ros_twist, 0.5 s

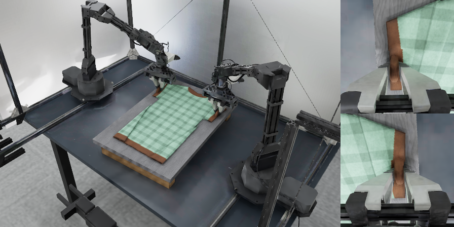R 181 -162 100, 1 0 -100, -3 -100 0, 12. L 155 153 100, 1 1 -100, 16 -99 -1, 12. Camera -827 -729 989, 60 50 -62, 64 -77 0

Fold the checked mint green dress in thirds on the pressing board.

right_twist: {linear: {x: 0.001, y: 0.000, z: 0.002}, angular: {x: 0.00, y: 0.01, z: 0.00}}
right_gripper: {position: 0.000}
left_twist: {linear: {x: 0.000, y: -0.005, z: 0.061}, angular: {x: 0.19, y: -0.05, z: -0.01}}
left_gripper: {position: 0.000}
